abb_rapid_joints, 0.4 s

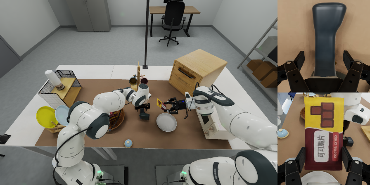R joints 6 -20 -8 -150 72 113 -124, 415 -180 206, 11 90 -42, 99 -12 0, 66. L joints -35 25 -6 -106 3 130 -45, 501 -3 13, -1 2 -100, 8 -100 -2, 79. Camera -81 17 964, 65 1 -76, 1 -100 -1
T_ROB_R: MoveAbsJ [6.3,-20.2,-7.6,-149.7,72.2,113.0,-123.6], vmax, fine, tool0;
T_ROB_R: g_MoveTo 65.9;
T_ROB_L: MoveAbsJ [-35.4,25.0,-6.1,-105.8,3.2,130.5,-45.5], vmax, fine, tool0;
T_ROB_L: g_MoveTo 79.1;

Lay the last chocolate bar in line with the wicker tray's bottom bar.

T_ROB_R: MoveAbsJ [6.3,-21.4,-3.3,-147.7,64.5,117.5,-116.8], vmax, fine, tool0;
T_ROB_R: g_MoveTo 26.4;
T_ROB_L: MoveAbsJ [-34.3,17.7,-6.9,-106.1,2.2,124.2,-40.8], vmax, fine, tool0;
T_ROB_L: g_MoveTo 87.6;
